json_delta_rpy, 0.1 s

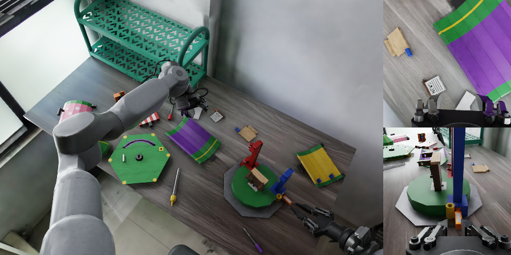R 506 -73 52, 25 84 -49, 96 -28 0, 25. L 641 394 63, 32 -18 -93, -64 69 -35, 62. Camera 62 53 1073, 43 28 -86, 54 -84 0

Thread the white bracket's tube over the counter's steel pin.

{"left": {"position": {"x": 4.8, "y": 5.2, "z": 0.5}, "rotation": {"roll": 2.6, "pitch": -1.1, "yaw": -1.9}, "grip": 0.71}}
